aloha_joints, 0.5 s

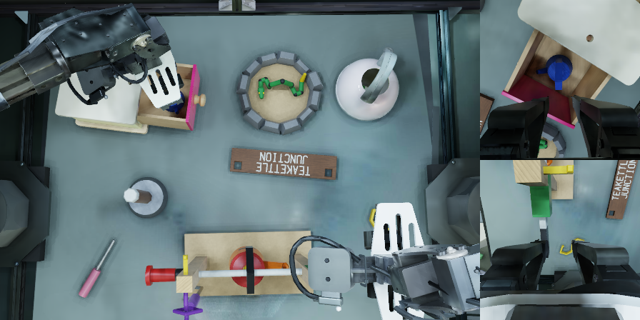R joints 13 -17 15 0 86 14, -68 -192 248, -3 8 -100, 100 0 -3, 27. L joints 35 14 3 0 73 -169, 234 121 127, 0 0 -100, 92 39 0, 24. Camera 2 -8 858, 12 0 -99, -1 -100 0
[0.607, 0.246, 0.056, 0.000, 1.267, -2.955, 0.39, 0.221, -0.300, 0.267, 0.007, 1.501, 0.241, 0.43]

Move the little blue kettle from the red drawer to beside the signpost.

[0.602, 0.248, 0.057, -0.003, 1.271, -2.962, 0.38, 0.299, -0.177, 0.130, -0.014, 1.604, 0.311, 0.45]
